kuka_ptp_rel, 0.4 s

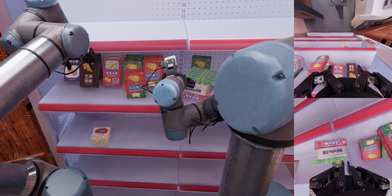R joints 120 -89 134 -202 -130 27, 463 -61 125, 93 -21 -29, 27 95 18, 12. L joints 71 -126 113 -104 -82 -15, 377 333 206, 48 -1 -88, 2 100 -1, 87. Camera -344 -3 540, 83 10 -54, 9 -99 -4

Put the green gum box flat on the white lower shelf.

R: PTP_REL {A1 -7.80, A2 -9.68, A3 4.24, A4 6.17, A5 8.43, A6 20.51}
R: GRIP(40.8)
L: GRIP(87.5)
